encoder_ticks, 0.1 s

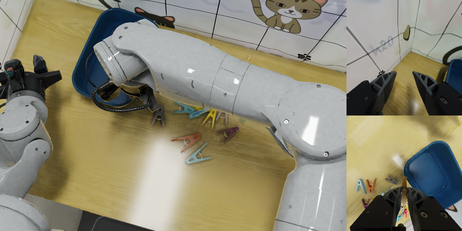R joints 3 -90 -10 -85 12 33 73, 356 130 128, 5 5 -100, 67 74 7, 11. L joints 125 -56 -102 -138 -65 29 61, 347 397 119, 69 46 -56, 55 -83 0, 37. Camera 103 -20 1035, 23 7 -97, 28 -96 0
2082,1024,1935,1085,2181,2428,2881,11,3473,1415,883,476,1310,2381,2747,37

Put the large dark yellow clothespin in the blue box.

2072,950,1936,1188,2177,2398,2880,0,3473,1415,883,476,1310,2381,2747,38
